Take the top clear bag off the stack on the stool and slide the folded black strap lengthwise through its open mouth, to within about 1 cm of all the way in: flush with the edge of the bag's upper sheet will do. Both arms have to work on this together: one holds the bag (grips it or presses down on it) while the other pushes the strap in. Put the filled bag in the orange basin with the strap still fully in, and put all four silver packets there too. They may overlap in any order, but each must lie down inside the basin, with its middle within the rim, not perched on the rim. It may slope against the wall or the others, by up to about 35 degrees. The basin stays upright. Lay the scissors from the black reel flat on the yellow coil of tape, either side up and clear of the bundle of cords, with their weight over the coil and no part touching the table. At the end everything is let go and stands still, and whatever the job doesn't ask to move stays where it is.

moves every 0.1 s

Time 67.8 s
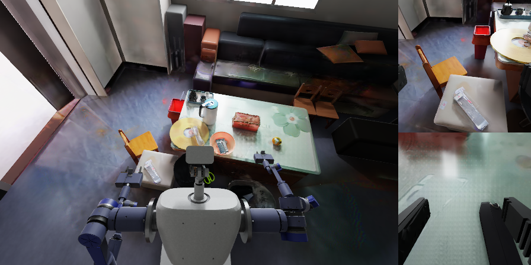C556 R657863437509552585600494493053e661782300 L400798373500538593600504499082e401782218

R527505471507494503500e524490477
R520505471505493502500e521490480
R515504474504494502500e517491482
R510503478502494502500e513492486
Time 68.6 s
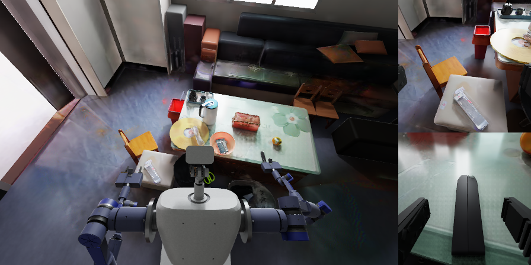C556 R666865422496545589600500505053e671776290 L400798373500538593600504499082e401782218

hold
hold
hold
R500504500
R499508500
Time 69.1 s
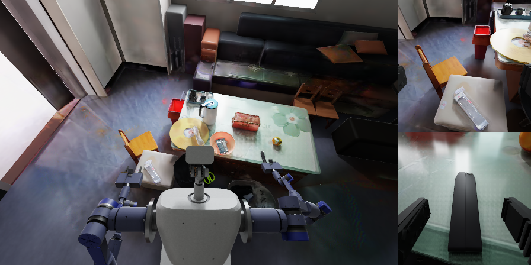C556 R666867422496545589600500505053e671777290 L400798373500538593600504499082e401782218

R499509500
R499508501
R499507501
R499506501
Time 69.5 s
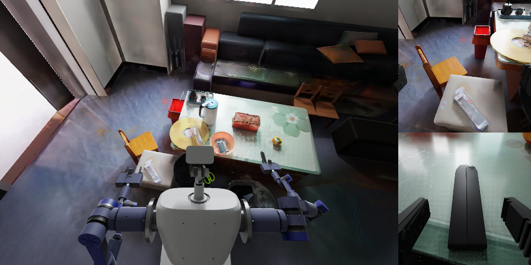C556 R666870422496545589600500505053e669778291 L400798373500538593600504499082e401782218

R500505501
R500505501
R500505501
R499505501
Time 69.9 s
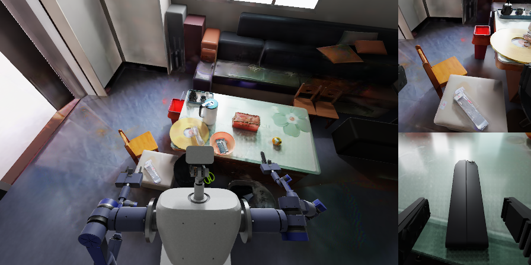C556 R666872422496545589600500504053e667779293 L400798373500538593600504499082e401782218

R499504501
R499503500
R500503500
R500502500
